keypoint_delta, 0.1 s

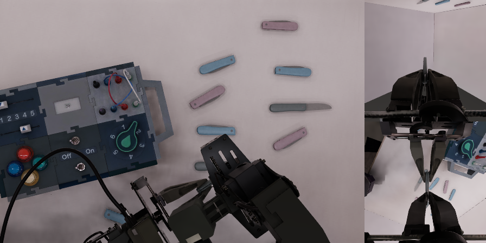R 139 615 -40, -3 100 5, -53 -6 84, 2. L 110 648 -57, 84 0 54, -54 1 84, 8. Camera 844, 11 99 9, 99 -11 0

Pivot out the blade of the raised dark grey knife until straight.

R502497499496500504501501497 L500500500505500493496500507
